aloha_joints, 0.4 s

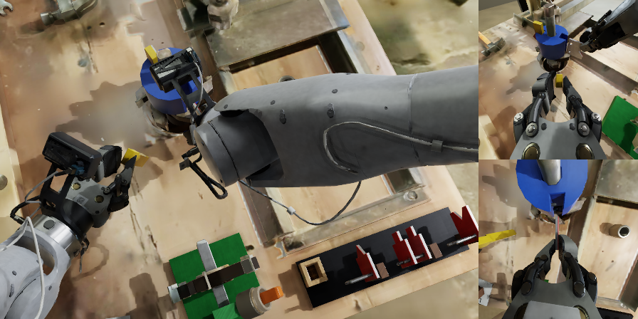R joints 34 -88 -46 -87 69 38 9, 522 9 109, 51 13 -85, 24 -97 0, 5. L joints -39 -71 89 -109 -28 -4 55, 487 146 133, 66 -65 -38, -71 -71 0, 13. Camera 223 42 798, 30 -9 -95, -29 -96 0
[-0.678, -1.235, 1.546, -1.895, -0.489, -0.066, 0.965, 0.10, 0.587, -1.533, -0.796, -1.517, 1.211, 0.657, 0.151, 0.04]

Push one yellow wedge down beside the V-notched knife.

[-0.678, -1.235, 1.546, -1.895, -0.489, -0.066, 0.965, 0.00, 0.583, -1.541, -0.838, -1.440, 1.131, 0.545, 0.241, 0.00]
